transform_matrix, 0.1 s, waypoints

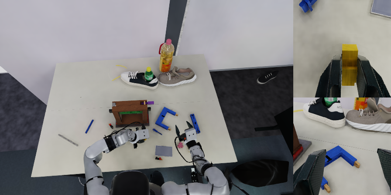R 326 -248 163, 95 24 -17, 26 -96 7, 59. L 288 -37 41, 6 -52 -85, -100 -10 -1, 14. Camera 36 -40 1035, 47 -3 -88, -5 -100 1
right matrix: 0.149 0.260 0.954 0.326 0.116 -0.963 0.244 -0.248 0.982 0.075 -0.174 0.163; gripper: 0.059
left matrix: 0.078 -0.995 0.057 0.288 -0.847 -0.096 -0.523 -0.037 0.526 -0.007 -0.851 0.041; gripper: 0.014

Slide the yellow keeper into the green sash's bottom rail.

right matrix: 0.150 0.263 0.953 0.326 0.117 -0.962 0.248 -0.248 0.982 0.074 -0.175 0.163; gripper: 0.060
left matrix: 0.077 -0.995 0.062 0.289 -0.836 -0.098 -0.539 -0.040 0.543 -0.010 -0.840 0.047; gripper: 0.000
